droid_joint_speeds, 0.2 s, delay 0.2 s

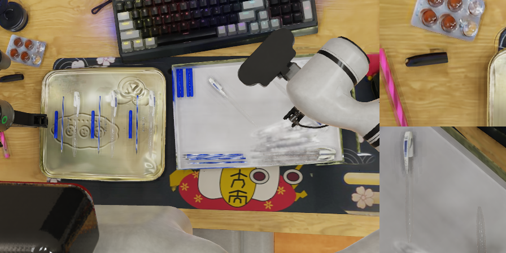R joints 23 75 -120 -107 -119 -88 179, 243 -289 18, 0 0 -100, 71 -70 0, 8. L joints -34 -75 135 116 -62 -85 -66, 222 231 20, 0 0 -100, -1 -100 0, 16. Camera 145 -202 862, 8 15 -99, 0 -99 -15

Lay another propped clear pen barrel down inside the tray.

[0.00, -0.01, 0.00, 0.00, 0.01, 0.00, 0.00, 1.00, 0.00, 0.01, -0.01, -0.01, -0.01, 0.01, 0.02, 0.77]
